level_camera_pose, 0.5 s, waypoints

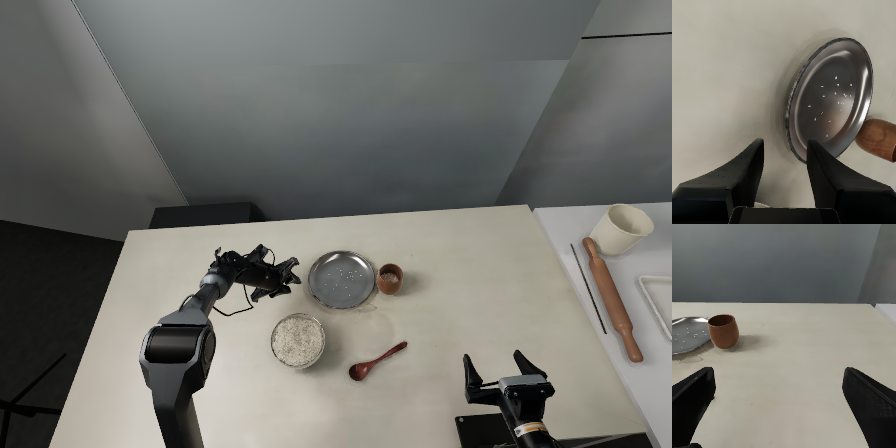R 308 744 240, -8 27 96, 100 2 8, 100. L -137 851 478, 54 80 24, 73 -59 35, 34. Camera 914, -2 78 63, 100 2 0
R577686310492527596600502508100 L466713370554580524573441535034

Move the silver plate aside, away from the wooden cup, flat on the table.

L472721372559577525569436533025
